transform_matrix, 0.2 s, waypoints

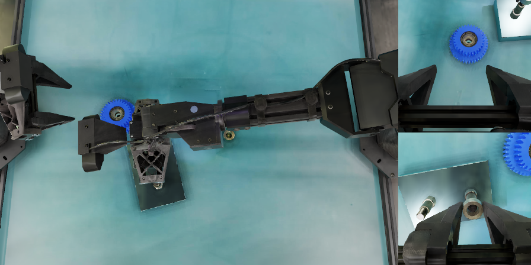R -51 95 92, -2 16 -99, 100 9 -1, 24. L 36 259 129, 12 -67 -73, -99 -17 -1, 63. Camera -173 11 805, 22 -3 -98, 1 -100 3
right matrix: -0.091 0.996 -0.021 -0.051 0.983 0.093 0.161 0.095 0.162 -0.006 -0.987 0.092; gripper: 0.024
left matrix: 0.122 -0.985 0.121 0.036 -0.719 -0.172 -0.673 0.259 0.684 -0.005 -0.729 0.129; gripper: 0.063

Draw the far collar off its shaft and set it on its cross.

right matrix: -0.076 0.997 -0.019 -0.043 0.982 0.079 0.169 0.083 0.170 -0.005 -0.985 0.111; gripper: 0.000
left matrix: 0.121 -0.985 0.121 0.036 -0.719 -0.171 -0.674 0.259 0.684 -0.006 -0.729 0.130; gripper: 0.064
